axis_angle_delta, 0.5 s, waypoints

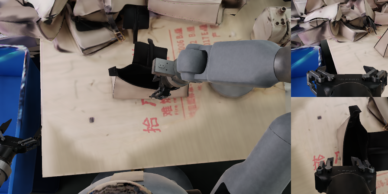R 377 -90 147, 7 34 -94, 98 -19 0, 50. L 295 331 162, 76 -24 -60, -30 -95 1, 102. Camera 83 -38 1264, 23 -2 -97, -9 -100 0

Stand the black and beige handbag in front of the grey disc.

right position: 0.0 0.0 -4.4; rotation: -0.51 0.82 -0.26 0.4; gripper: 5.1
